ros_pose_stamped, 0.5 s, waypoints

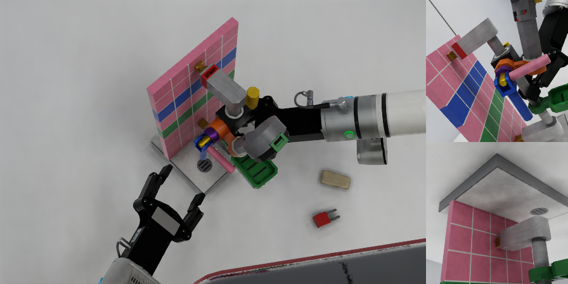R 374 -18 136, 21 88 -42, -97 23 0, 16. L 302 70 126, 80 -53 -28, -59 -62 -52, 58. Camera 100 55 831, 35 -6 -93, -16 -99 0
right_pose: {position: {x: 0.3738, y: -0.0183, z: 0.1364}, orientation: {x: -0.522, y: 0.661, z: 0.335, w: 0.423}}
right_gripper: {position: 0.0159}
left_pose: {position: {x: 0.3025, y: 0.0699, z: 0.1257}, orientation: {x: 0.669, y: -0.439, z: 0.600, w: 0.005}}
left_gripper: {position: 0.0577}

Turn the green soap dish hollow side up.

right_pose: {position: {x: 0.3779, y: -0.0155, z: 0.1360}, orientation: {x: -0.521, y: 0.661, z: 0.336, w: 0.423}}
right_gripper: {position: 0.0000}
left_pose: {position: {x: 0.3024, y: 0.0699, z: 0.1260}, orientation: {x: 0.669, y: -0.439, z: 0.600, w: 0.005}}
left_gripper: {position: 0.0590}
